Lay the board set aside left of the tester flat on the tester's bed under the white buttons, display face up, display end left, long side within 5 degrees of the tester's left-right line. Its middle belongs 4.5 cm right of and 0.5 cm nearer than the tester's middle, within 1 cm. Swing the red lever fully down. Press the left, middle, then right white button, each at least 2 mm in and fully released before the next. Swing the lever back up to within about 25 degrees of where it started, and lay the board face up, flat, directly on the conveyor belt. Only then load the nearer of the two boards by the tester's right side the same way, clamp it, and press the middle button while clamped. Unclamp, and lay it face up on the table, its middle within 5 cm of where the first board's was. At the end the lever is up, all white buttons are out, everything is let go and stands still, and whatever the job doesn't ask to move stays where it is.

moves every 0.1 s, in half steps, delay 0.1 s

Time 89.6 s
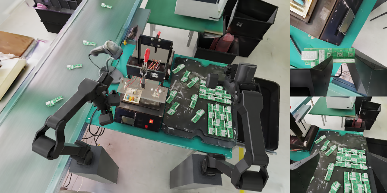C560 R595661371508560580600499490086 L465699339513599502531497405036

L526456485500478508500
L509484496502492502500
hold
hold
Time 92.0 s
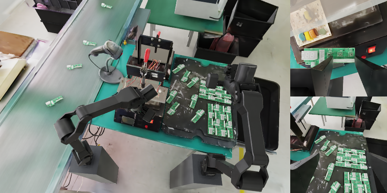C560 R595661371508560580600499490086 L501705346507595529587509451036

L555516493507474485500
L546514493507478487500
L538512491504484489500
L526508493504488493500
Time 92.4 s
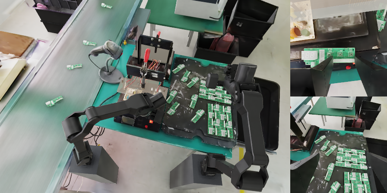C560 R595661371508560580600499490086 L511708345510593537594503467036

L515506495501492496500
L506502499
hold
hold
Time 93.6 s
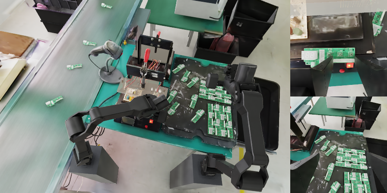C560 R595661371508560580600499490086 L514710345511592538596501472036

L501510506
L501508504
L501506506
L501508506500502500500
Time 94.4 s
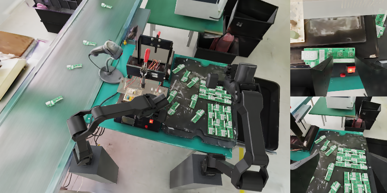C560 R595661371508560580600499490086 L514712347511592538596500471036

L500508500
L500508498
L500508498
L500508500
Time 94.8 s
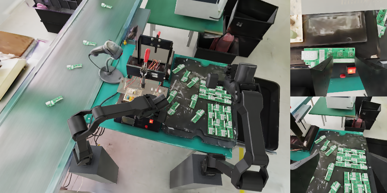C560 R595661371508560580600499490086 L515714347511592538596500471036

L500500500
L500500500
hold
hold
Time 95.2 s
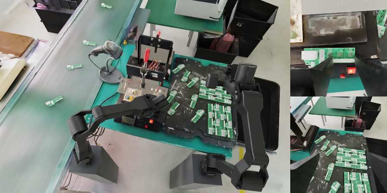C560 R595661371508560580600499490086 L515714348511592538596500471036

hold
L500500500
L500498500
L500498500500500498517
L500498498500500498517
L500498500500500500511
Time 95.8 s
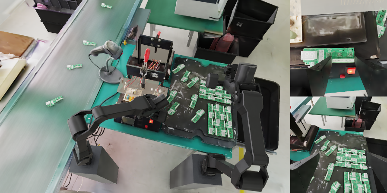C560 R595661371508560580600499490086 L515713347512592538596500471055

hold
hold
hold
L500494500511506494500
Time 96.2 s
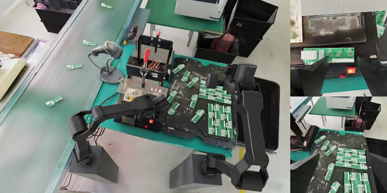C560 R595661371508560580600499490086 L515713347512592538596500471052

L502490502525512489500
L504494503529514486500
L504496503529514486500
L502498500529514486500
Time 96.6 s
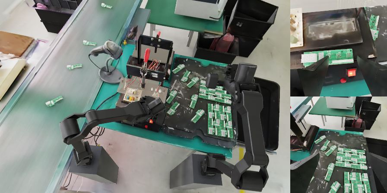C560 R595661371508560580600499490086 L515712348522584550593498463052

L502498502529514486500
L504500501529516486500
L504498501527516485500
L502498502527516485500
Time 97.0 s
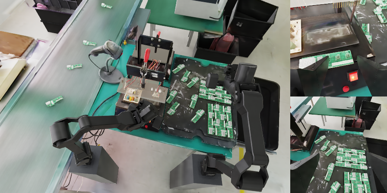C560 R595661371508560580600499490086 L515712347536569562588497452052

L502498500527516485500
L502500500529516486500
L502498502531514486500
L502500502531512486500
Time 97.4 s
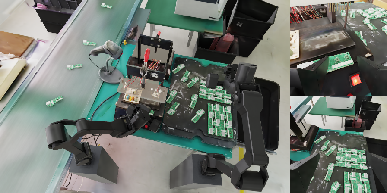C560 R595661371508560580600499490086 L516712347552549570581499441052

L502500500531512486500
L502500500518506491500
L500500500505502497500
hold
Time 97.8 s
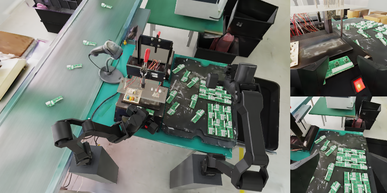C560 R595661371508560580600499490086 L516712347558537572577502437052

hold
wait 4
L500502500
L500504500
L498508500
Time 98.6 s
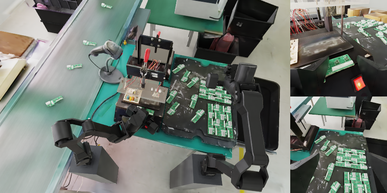C560 R595661371508560580600499490086 L516712347559536572577501437052

L498508500
L500508500
L500500500
L500500500
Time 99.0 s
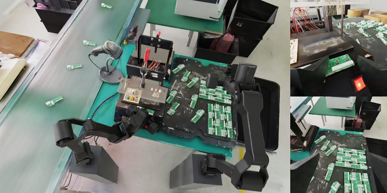C560 R595661371508560580600499490086 L516713348559535573577501437052

hold
hold
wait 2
L500500500500500500494
L500500500500500500494
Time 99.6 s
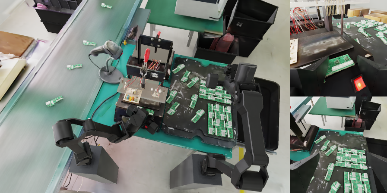C560 R595661371508560580600499490086 L516713348559536573578501437050

L500500498500500498488
L500500500500500500488
L500500502500500500488
L500500500500500500491
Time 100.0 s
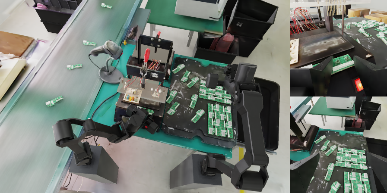C560 R595661371508560580600499490086 L516712348558536573578501437035

L500500500500500498492
L498500500500500500493
L500500500500500500494
L502500498500500500504
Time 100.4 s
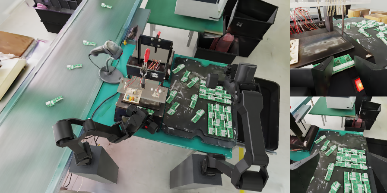C560 R595661371508560580600499490086 L516713348559536573578501437034

hold
hold
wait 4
L506484499
L513470496498502500500
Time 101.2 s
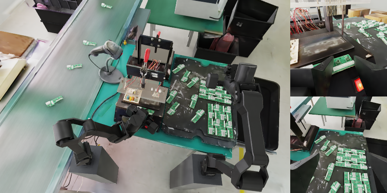C560 R595661371508560580600499490086 L516712348558536573578502437034

L509476498
L504490499
hold
L500494500
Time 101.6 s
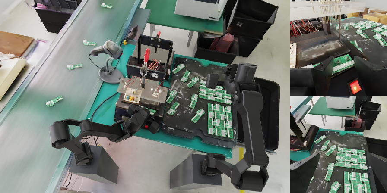C560 R595661371508560580600499490086 L518709347559537572577501436034

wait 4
L509498526502496500500
L522500582500490500500
L525502597500488502500
L514502554500494502500
L504502511
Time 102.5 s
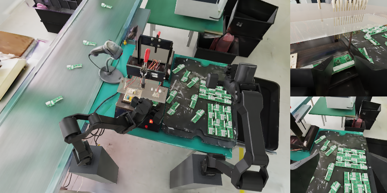C560 R595661371508560580600499490086 L521710361554537575581501441034

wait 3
L500504502
L501506504
L502504502500500500517
L502500500500500498517
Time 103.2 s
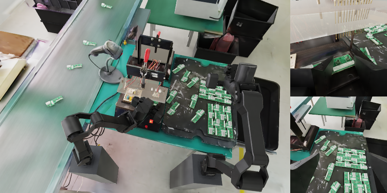C560 R595661371508560580600499490086 L522710361554537575581501441037

L502498500500500498511
hold
hold
hold
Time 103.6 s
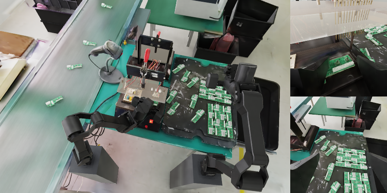C560 R595661371508560580600499490086 L522710361555537575581501441051

L498500500
L498496498
hold
L500496500
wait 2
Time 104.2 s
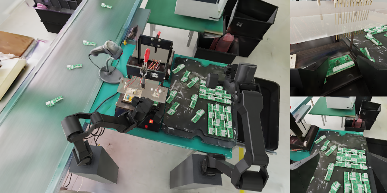C560 R595661371508560580600499490086 L521710361555537575581501441051

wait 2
L495496495
L481490482
L462484464500502500500
L445484450
L432488441498504500500
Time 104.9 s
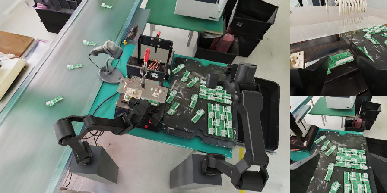C560 R595661371508560580600499490086 L516707356555536575580501440051

L429496439
L430506443
L438508453498502500500
L450512463
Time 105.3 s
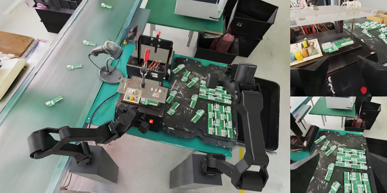C560 R595661371508560580600499490086 L503706345557537574579500439051

L470510478
L490504490
hold
hold
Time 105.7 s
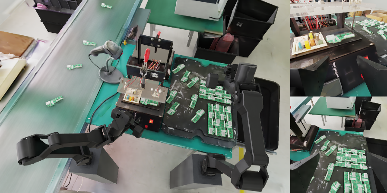C560 R595661371508560580600499490086 L497707341557537573579500438051

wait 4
R482492511501494504500
R431472539507480514500
R359446570513462525500
R292430578515446538500
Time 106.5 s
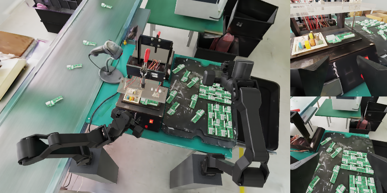C560 R582656378493557582600507503086 L497707341557537573579500438051

R247422561512434543500
R227426529505430544500
R242438495500436541500
R289454474498448532500
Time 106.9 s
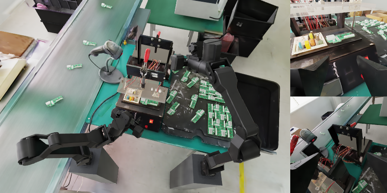C560 R529642386442543569581534547086 L497707341557537573579500438051

R369470473498466520500
R447488487500486508500
R492498498
hold
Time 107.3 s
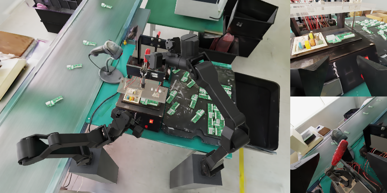C560 R512639382429538559570542558086 L497707341557537573579500438051

hold
hold
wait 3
R489502504500500500464
R481506513500498500464
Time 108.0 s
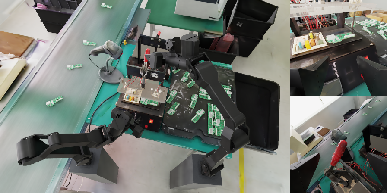C560 R511639383429538560570542558072 L497707341557537573579500439051

R473510513500498500479
R477512514
R477510514500500500505
R478512516
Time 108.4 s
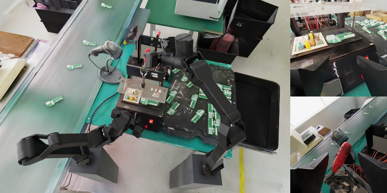C560 R507641385429538559570541558051 L497707341557537573579500439051

R478512518
R483510513
R489496496510494490488
R492486478520488482488
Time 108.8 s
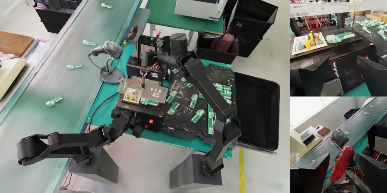C560 R503642387429538559570540559041 L497707341557537573579500439051

R494482470527486479495
R492486470524486480500
R496490479517492485500
R495492476517490485500
